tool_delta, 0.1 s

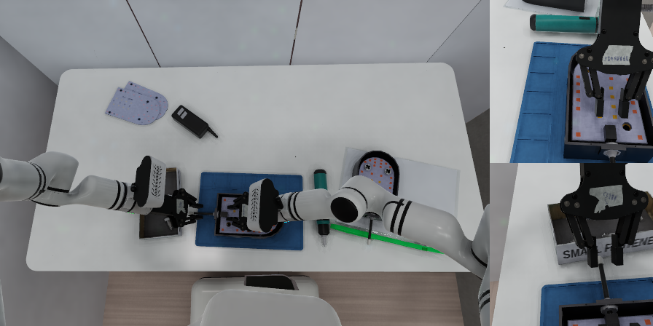R -56 790 105, -68 73 3, 7 2 100, 22. L -142 778 108, 62 78 -4, 3 -7 -100, 21. Camera 852, -3 96 29, 100 3 0

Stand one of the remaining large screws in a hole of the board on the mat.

R495497470501497514501 L494495479501492483499
